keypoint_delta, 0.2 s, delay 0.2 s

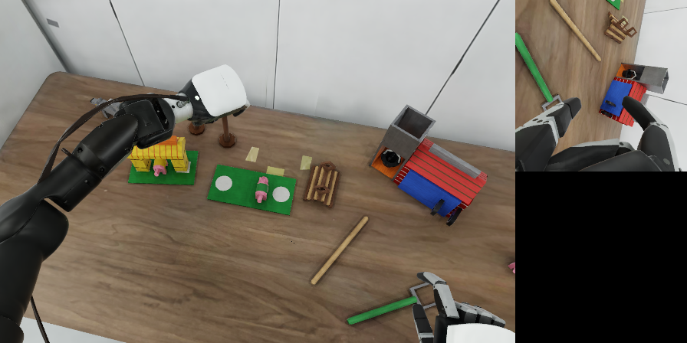R 248 592 107, -3 65 76, 0 -76 65, 46, tips -10 122 180, -8 189 174, -12 129 110, -34 125 105, -51 127 109. L -70 653 492, -7 97 23, 96 0 28, 31, tips 53 130 170, 49 183 164, 41 132 105, 62 129 97, 78 128 96. Camera 764, 0 88 48, 100 0 0

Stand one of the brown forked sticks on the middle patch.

R500500500500503497500497503t500500500i500499500 L500508505481500495515499505t498508498i498492498m500500500r500500500l500500500
